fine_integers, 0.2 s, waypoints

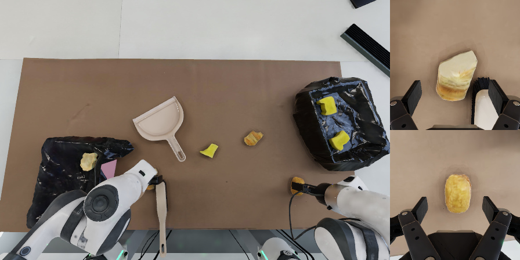R 340 -458 63, 2 -1 -100, -19 -98 0, 85. L 372 195 59, 0 0 -100, 7 -100 0, 87. Camera 474 6 761, 14 -2 -99, 0 -100 2
33980,-45831,6300,31206,-3037,291,8527,37231,19504,5879,31366,1161,11,8702

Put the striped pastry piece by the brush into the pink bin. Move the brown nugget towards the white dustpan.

33584,-45813,2376,31229,-3048,104,8491,37602,19087,1773,31433,1024,-104,8689
